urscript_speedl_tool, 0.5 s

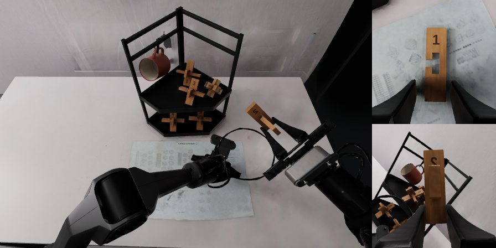R 183 380 253, -56 -2 83, 67 -60 44, 24. L 102 697 304, 17 88 45, 92 2 -40, 40. Camera 715, -1 82 57, 100 1 0

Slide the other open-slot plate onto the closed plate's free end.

speedl(in_tool([0.000, 0.000, 0.000, 0.00, 0.00, 0.00]), a=5) # right
rq_move(224) # right
speedl(in_tool([0.001, 0.001, 0.000, 0.01, 0.00, -0.01]), a=5) # left
rq_move(224) # left
